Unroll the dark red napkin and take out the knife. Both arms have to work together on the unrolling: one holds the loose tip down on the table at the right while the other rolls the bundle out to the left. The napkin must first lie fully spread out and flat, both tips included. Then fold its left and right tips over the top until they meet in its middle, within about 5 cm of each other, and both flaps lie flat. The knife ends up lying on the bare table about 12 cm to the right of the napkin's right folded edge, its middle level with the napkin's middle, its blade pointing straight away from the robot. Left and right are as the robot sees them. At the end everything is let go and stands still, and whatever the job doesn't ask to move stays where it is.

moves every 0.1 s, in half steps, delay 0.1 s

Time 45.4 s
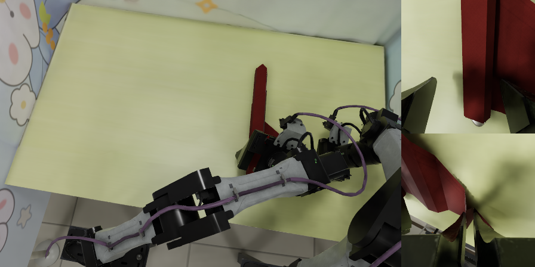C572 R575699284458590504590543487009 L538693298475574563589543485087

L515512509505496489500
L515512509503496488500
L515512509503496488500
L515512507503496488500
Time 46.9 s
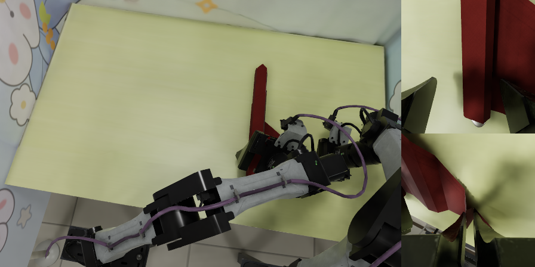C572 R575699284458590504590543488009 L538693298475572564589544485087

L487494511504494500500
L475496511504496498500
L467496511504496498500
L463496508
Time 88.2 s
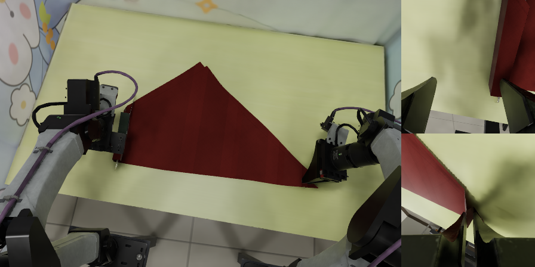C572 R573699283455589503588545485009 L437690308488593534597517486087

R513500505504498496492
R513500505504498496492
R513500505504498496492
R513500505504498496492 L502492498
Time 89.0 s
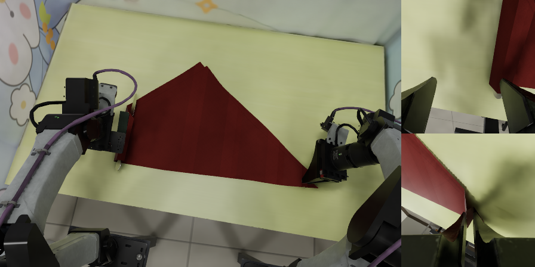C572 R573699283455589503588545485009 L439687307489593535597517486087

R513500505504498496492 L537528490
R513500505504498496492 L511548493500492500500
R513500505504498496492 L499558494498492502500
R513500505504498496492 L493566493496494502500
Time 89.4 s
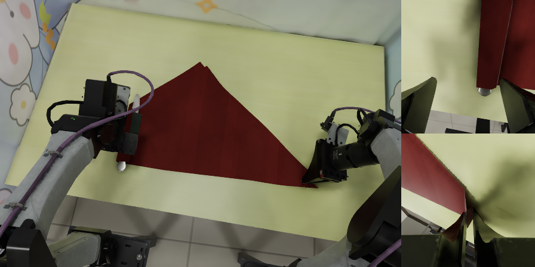C572 R573699283455589503588545485009 L445689307490593536597517485087

R513500505504498496492 L486552499
R513500505504498496492 L478540502
R513500505504498496492 L474526501
R513500505504498496492 L472524499
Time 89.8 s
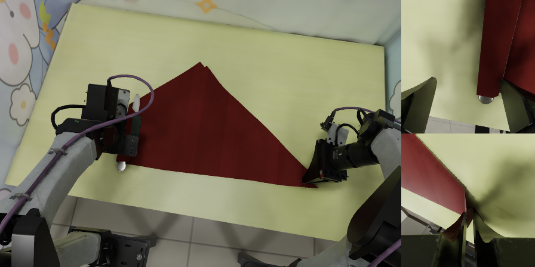C572 R573699283455589503588545485009 L444692307489593536598517487087

R513500505504498496492 L475520494
R513500505504498496492 L479514494496506500500
R513500505504498496492 L481508496496506498500
R513500505504498496492 L483502496496506498500
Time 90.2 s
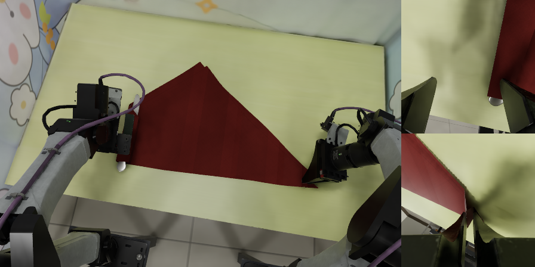C572 R573699283455589503588545485009 L439692307486593535598518489087

R513500505504498496492 L484498498496506498500
R513502505504498496492 L484492500498508496500
R513500505504498496492 L482490504498508496500
R513500505504498496492 L482492504500508496500
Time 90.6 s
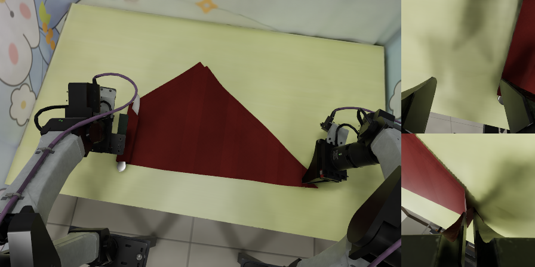C572 R573699283455589503588545485009 L435692307486593534598519490087

R513500505504498496492 L486494501500508496500
R513500505504498496492 L490498501498508496500
R513500505504498496492 L490500503498506496500
R513500505504498496492 L490500505500506496500
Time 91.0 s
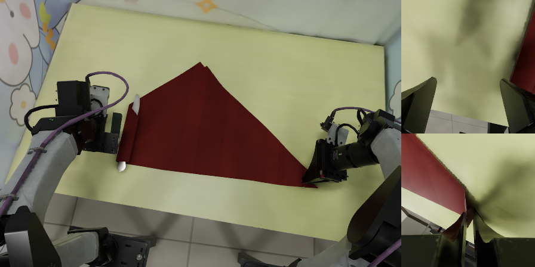C572 R573699283455589503588545485009 L432690308486593534598519489087

R513502505504498496492 L490502503500506496500
R513500505504498496492 L496504500498506496500
R513500505504498496492 L500506502498508496500
R513500505504498496492 L504504502500508496500
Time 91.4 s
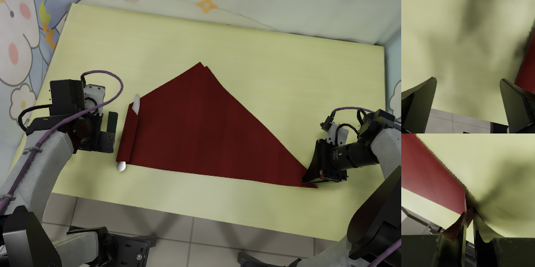C572 R573699283455589503588545485009 L430690308486593534598519489087

R513500505504498496492 L504506502500506496500
R513500505504498496492 L504506502500506496500
R513500505504498496492 L504506502500504496500
R513500505504498496492 L504506502
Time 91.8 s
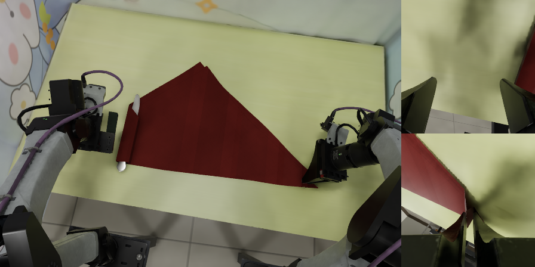C572 R573699283455589503588545485009 L430690308487593535598519488087

R513502505504498496492 L504506502
R513502505504498496492 L502506502
R513500505504498496492 L502504500
R513500505504498496492 L500504500
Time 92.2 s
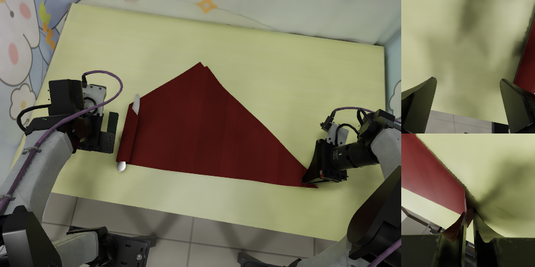C572 R573699283455589503588545485009 L431690308488593535598517487087

R513500505504498496492 L500504500
R513500505504498496492 L500504500
R513500505504498496492 L500504500
R513500505504498496492 L500504500
R513500505504498496492 L500504500
R513500505504498496492 L500504498
R513502505504498496492 L500504498
R513502505504498496492
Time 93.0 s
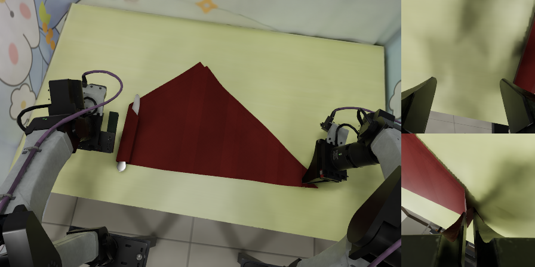C572 R573699283455589503588545485009 L431690308488593535598517487087

R513502505504498496492 L500504498
R513500505504498496492 L530498497
R513500505504498496492 L558492498
R513500505504498496492 L576488498
R513500505504498496492 L584494491
R513500505504498496492 L579500486498490502500
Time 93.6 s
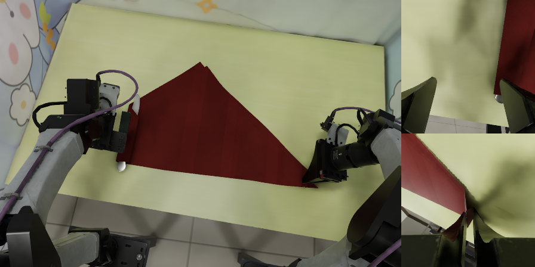C572 R573699283455589503588545485009 L440690309491593536597516482087

R513500505504498496492 L571504485500488502500
R513502505504498496492 L543516486498488504500
R513500505504498496492 L515526486498486504500
R513500505504498496492 L493534491498486504500
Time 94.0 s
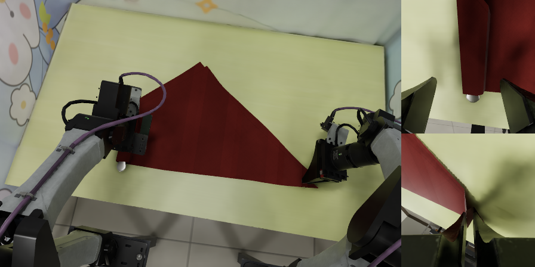C572 R573699283455589503588545485009 L451691308492593536597515482087

R513500505504498496492 L487538493498490504500
R513500505504498496492 L482524500500494504500
R513500505504498496492 L474512505502494504500
R513502505504498496492 L478502504502494504500
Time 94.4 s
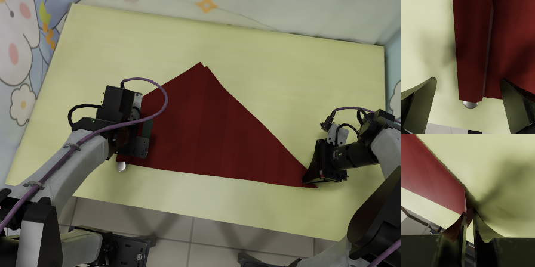C572 R573699283455589503588545485009 L451696307491594534598515484087

R513500505504498496492 L476502502
R513500505504498496492 L478502498
R513500505504498496492 L476502498
R513500505504498496492 L476502496
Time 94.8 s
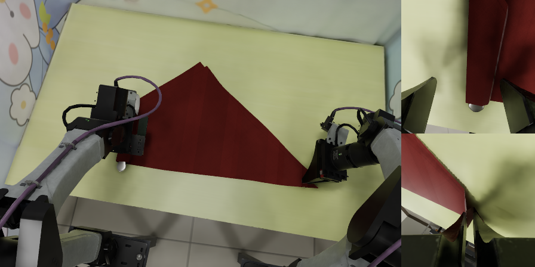C572 R573699283455589503588545485009 L448696308490593535598515488087

R513500505504498496492 L478502496
R513500505504498496492 L479504496
R513502505504498496492 L479502496498504504500
R513500505504498496492 L481502496499502506500
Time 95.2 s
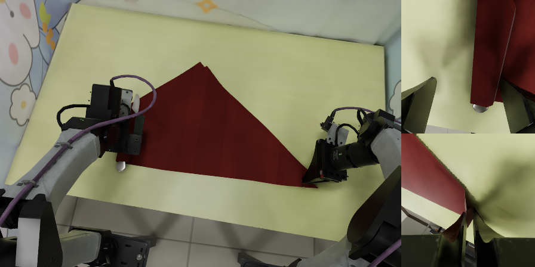C572 R573699283455589503588545485009 L446696308492593535598514487087

R513502505504498496492 L481502496499502508500
R513502505504498496492 L481502494499500510500
R513500505504498496492 L481502494499500510500
R513500505504498496492 L481502494499500510500
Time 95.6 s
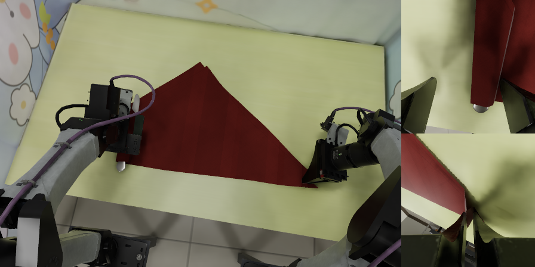C572 R573699283455589503588545485009 L446696308492593535598513486087

R513502505504498496492 L481500494499500508500
R513502505504498496492 L481500494499500508500
R513500505504498496492 L483500494499498508500
R513500505504498496492 L483500494499498508500
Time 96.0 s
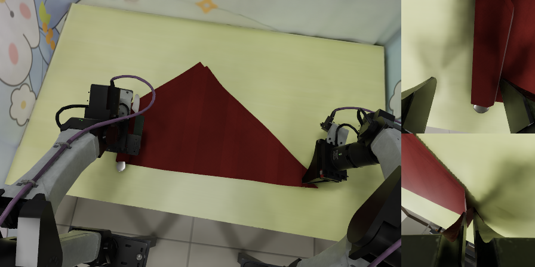C572 R573699283455589503588545485009 L446697309493593535598513485087

R513500505504498496492 L483500494499498508500
R513502505504498496492 L483500494499498508500
R513502505504498496492 L483500494499498508500
R513500505504498496492 L483500494499498508500
R513502505504498496492 L483500494499498508500
R513502505504498496492 L483500494499498508500
R513500505504498496492 L485494493499498508500
R513500505504498496492 L485488493497498508500
R513502505504498496492 L483480494497498508500
R513502505504498496492 L481472494499498508500
R513500505504498496492 L476466498499498508500
R513500505504498496492 L470460501499496508500
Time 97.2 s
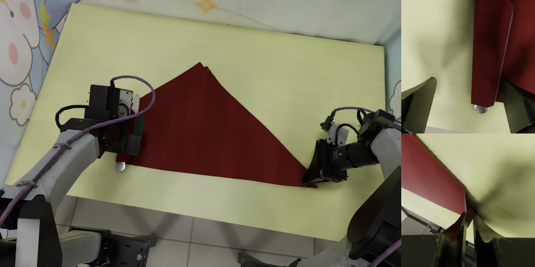C572 R573699283455589503588545486009 L446696308493593535598513485087

R513502505504498496492 L462460506501496508500
R513502505504500496492 L455458511503498510500
R513502505504500496492 L445464514505498512500
R513502505504500496492 L435468513503498514500
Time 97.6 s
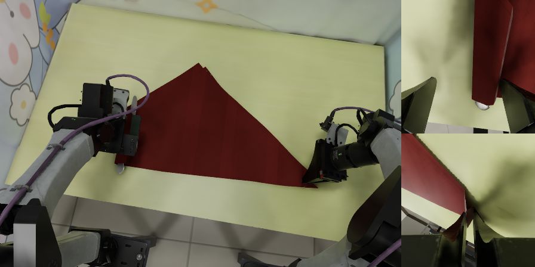C572 R573699283455589503588545486009 L445694307496594533598509485087

R513502505504500496492 L431476513502498518500
R513502505504500496492 L429482513502498522500
R513502505504500496492 L431488513502498524500
R513502505 L469492513501502510500
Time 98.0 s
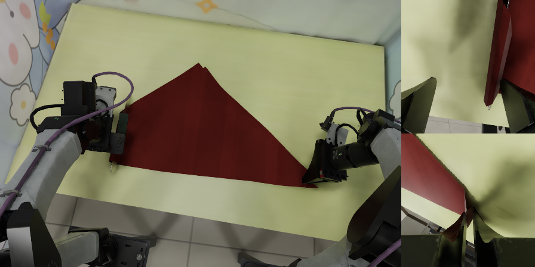C572 R573699283455589503588545486009 L436692308491594534598514487087

R513502505504500496492 L486492516
R513502505504500496492 L502494518504504496500
R513500505504500496492 L506494521505504491500
R513502505 L508492523507504489500
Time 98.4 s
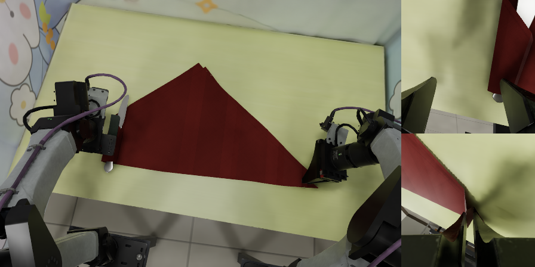C572 R573699283455589503588545486009 L429692307484593532597521487087

R511502505 L515492525507504487500
R513500505504500496492 L523492526507504487500
R513502505 L527492525507504485500
R513502505 L529492527507504485500
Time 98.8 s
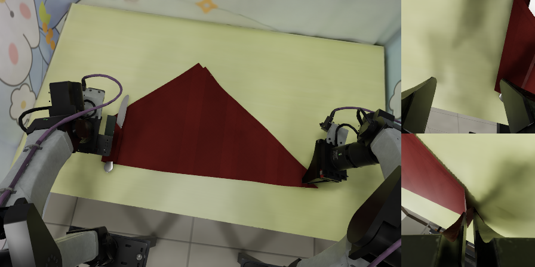C572 R573699283455589503588545486009 L427692306483593531597522487087

R513502505 L529492527509502485500
R511502505 L529490527509502485500
R511502505 L529488527509502487500
R513502505 L525490524509502487500
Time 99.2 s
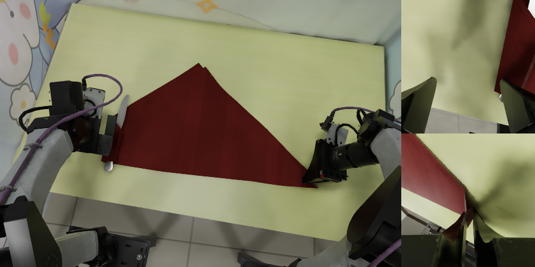C572 R573699283455589503588545486009 L427692307484593531597522486087

R513502505 L520494514505500489500
R513502505 L517500504501500492500
R511500505 L510500503
R511502505 L506500499
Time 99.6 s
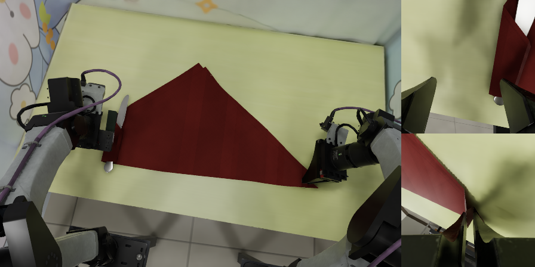C572 R573699283455589503588545486009 L429691310488593534598518487087

R513502505
R513502505
R513502505
R511500505
R511502505 L527498487
R513502505 L556496476
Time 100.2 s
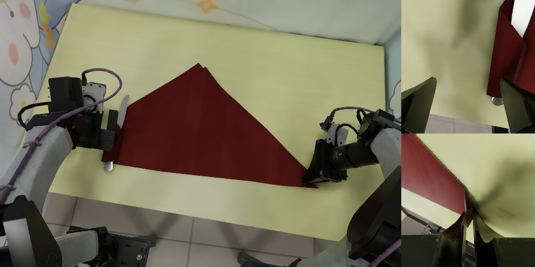C572 R573699283455589503588545486009 L431691310489593535598516487087

R511502505 L559496472
R511502505 L539508468498494504500
R513502505 L513526467499490506500
R511502505 L495540468497490506500
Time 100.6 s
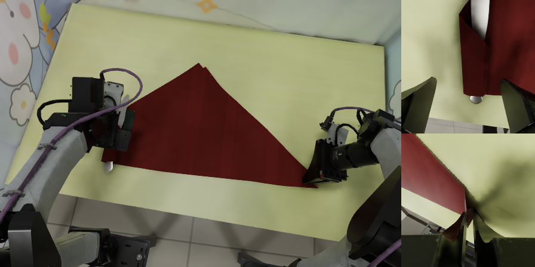C572 R573699283455589503588545486009 L441691309493593536598514483087

R511502505 L484542482499492506500
R513502505 L471528495503492506500
R511502505 L464520500503494508500
R511502505 L457516496501496508500
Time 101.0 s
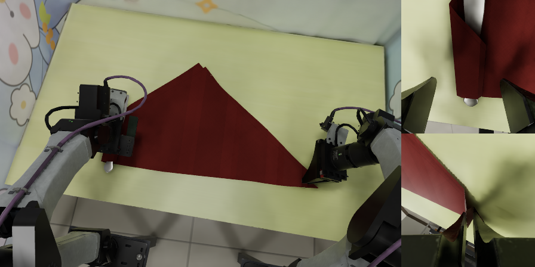C572 R573699283455589503588545486009 L442695308492593535598514485087

R511502505 L453514493499496506500
R513502505 L453516491497500506500
R511502505 L457516488497502506500
R511502505 L469508489497504506500
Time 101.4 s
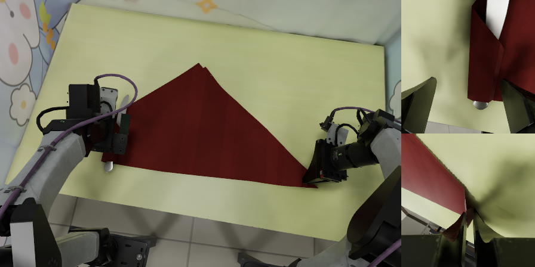C572 R573699283455589503588545486009 L437695308490593536598515489087

R511502505 L481502490496504504500
R511502505 L481494490497504506500
R513502505 L479486490497504506500
R513502505 L473480491497502506500
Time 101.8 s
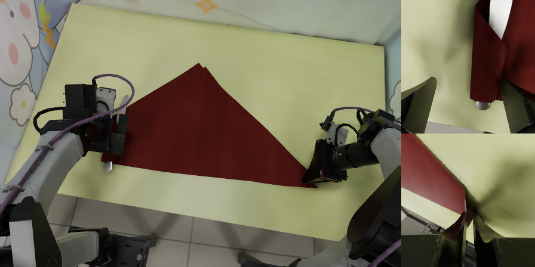C572 R573699283455589503588545486009 L436695309491593535598515488087

R511502505 L467476491497502506500
R511502505 L461476494
R511502505 L457478494
R511502505 L453484495
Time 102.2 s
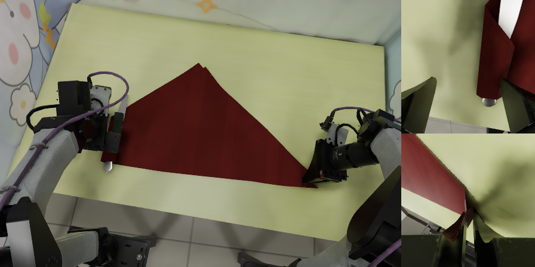C572 R573699283455589503588545486009 L433693309489593534598516488087

R513502505 L453488495
R511502505 L457492494
R511502505 L463496496498506502500
R511502505 L470498497498506500500
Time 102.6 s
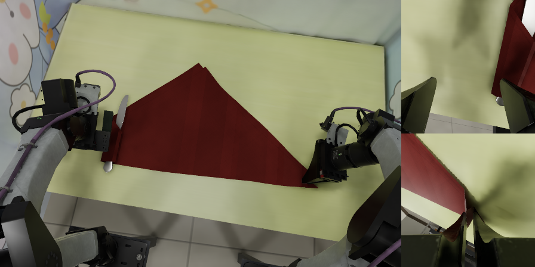C572 R573699283455589503588545486009 L427691309488593535598517489087

R511502505 L476500496498506500500
R513502505 L478502496498506500500
R511502505 L478502496496506502500
R511502505 L474502497496506502500
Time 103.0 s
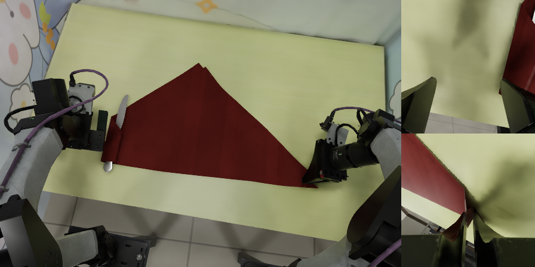C572 R573699283455589503588545486009 L424691309489593535598516489087

R511502505 L474502499
R511502505 L479502496
R511502505 L485502495
R511502505 L489500495
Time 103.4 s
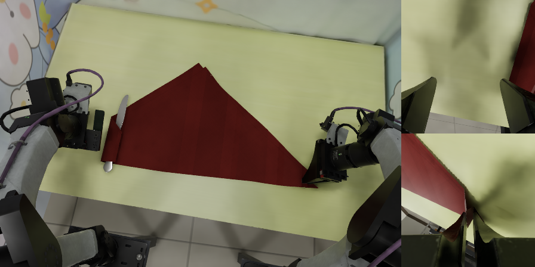C572 R573699283455589503588545486009 L422691310488593535598517488087

R513502505 L489500495
R511502505 L489500495
R511502505 L489502493
R511502505 L491502495
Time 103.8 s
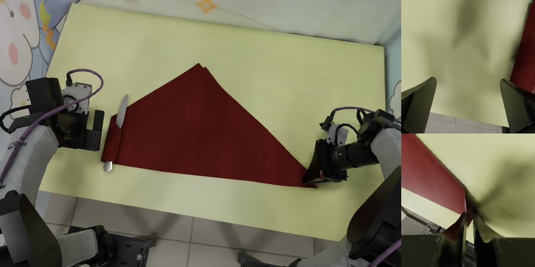C572 R573699283455589503588545486009 L421691310489593535598517487087

R511502505 L495502494
R511502505 L500502496
R511502505
R511502505
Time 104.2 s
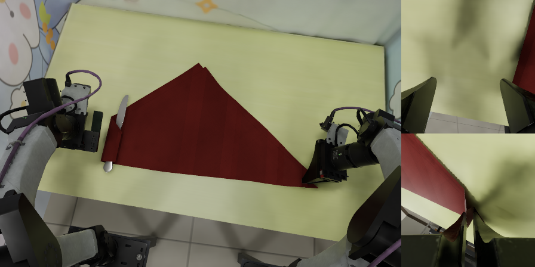C572 R573699283455589503588545486009 L421691309489593534598517486087

R511502505
R511502505
R511502505 L528492495
R511502505 L557484492
R513502505 L569480489
R511502505 L581486488504494502500
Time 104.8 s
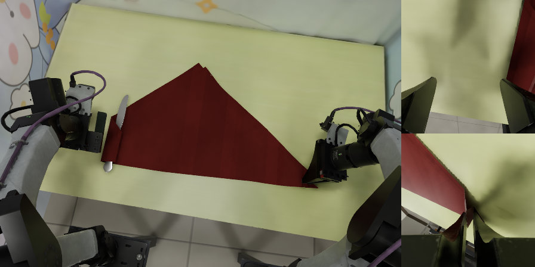C572 R573699283455589503588545486009 L425691309491594533597515483087

R511502505 L577496482504490504500
R511502505 L568508479502486504500
R511502505 L542524476500486504500
R511502505 L514532480502484504500
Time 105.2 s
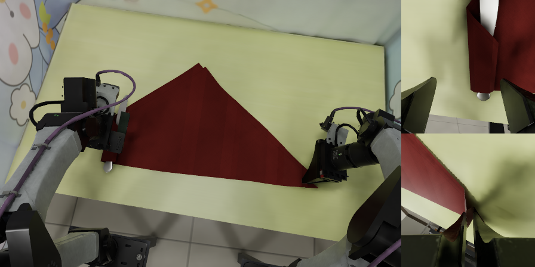C572 R573699283455589503588545486009 L439690308493594534597515480087

R511502505 L495536486505486506500
R511502505 L490536497507490505500
R511502505 L482526504507492505500
R511502505 L475518507505492506500
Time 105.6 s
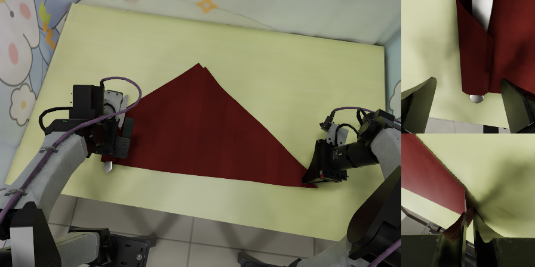C572 R573699283455589503588545486009 L440695306492594533597514483087

R511502505 L478512504505494506500
R511502505 L476510500505494506500
R511502505 L478508500503498506500
R511502505 L476510498
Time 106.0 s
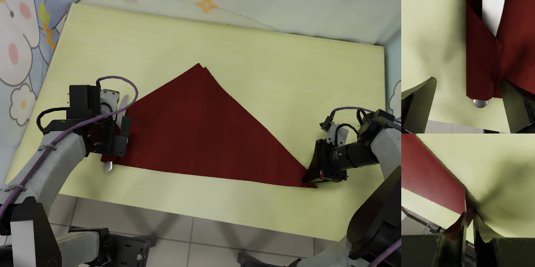C572 R573699283455589503588545486009 L437695307491594534598515486087

R511502505 L476510498
R511502505 L478510500
R511502505 L476508502
R511502505 L482508502
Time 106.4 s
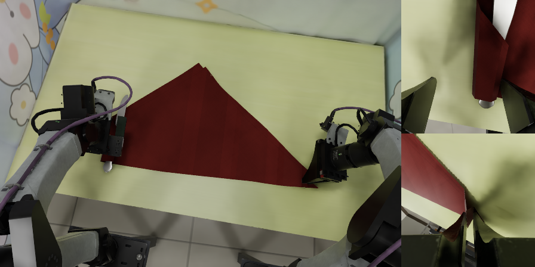C572 R573699283455589503588545486009 L434696307490594533598515486087

R511502505 L486506503
R511502505 L488504503503500506500
R511502505 L488504503503500506500
R511502505 L488504501503500506500
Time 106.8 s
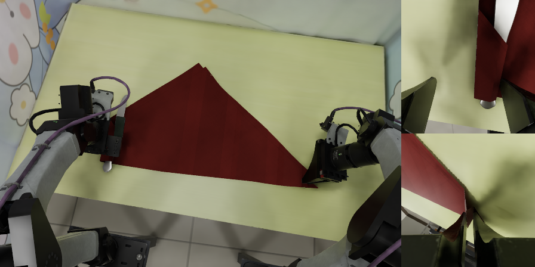C572 R573699283455589503588545486009 L434696307491594533598514486087

R511502505 L488504503505498506500
R511502505 L490504501503498506500
R511502505 L490504501503498506500
R511502505 L490504501503498506500
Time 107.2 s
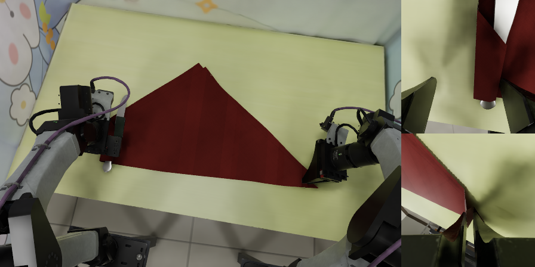C572 R573699283455589503588545486009 L434696307491594533598514485087

R511502505 L490502501
R511502505 L490502501
R511502505 L492500499
R511502505 L492500499
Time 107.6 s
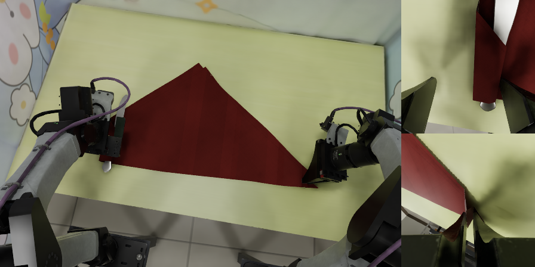C572 R573699283455589503588545486009 L434697307491594534598515485087

R511502505 L492498499
R511502505 L492498499
R511502505 L492498499
R511502505 L492498499
R511502505 L494500499
R511502505 L494498501
R511502505 L494498501
R511502505 L494498499
R511502505 L488498501
R511502505 L482496502
R511502505 L482496502
R511502505 L476494502
R511502505 L472492503
R511502505 L472492503
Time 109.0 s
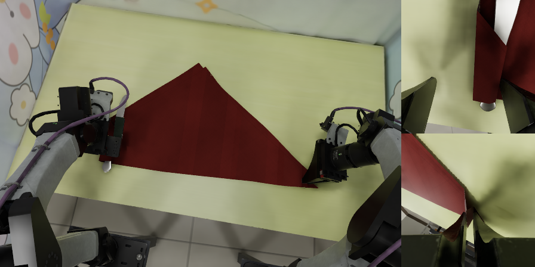C572 R573699283455589503588545486009 L434697307492594534598513486087

R511502505 L472492503501500508500
R511502505 L472492503501500510500
R511502505 L472492503499500510500
R511502505 L472492503499500510500
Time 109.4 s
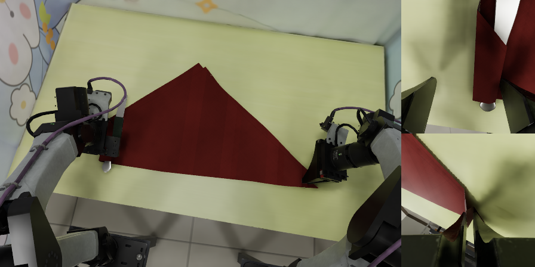C572 R573699283455589503588545486009 L434697307494594534598511486087

R511502505 L472492503499500512500
R511502505 L472492505501500512500
R511502505 L472492503499500512500
R511502505 L472492503499500512500
R511502505 L472490505499500512500
R511502505 L472492505499500512500
R511502505 L472492505499500512500
R511502505 L472492503499500512500
R511502505 L472492505499500512500
R511502505 L476488502499500512500
R511502505 L480484502499500512500
R511502505 L480476502499500512500
R511502505 L480470502499500512500
R511502505 L474464503499500512500
R513502505504500496493 L468460505501500512500
R511502507 L461458508501500512500
R511502507 L451456513503500512500
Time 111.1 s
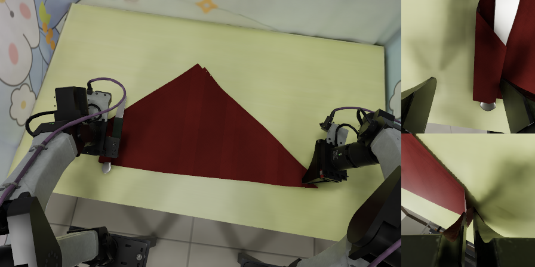C572 R573699283455589502588545486009 L433697306494594533598511486087

R511502507 L443458516505500512500
R513502505 L434460521506500516500
R513502507504502496493 L428462523506502519500
R513502507504502496493 L424464524506502523500
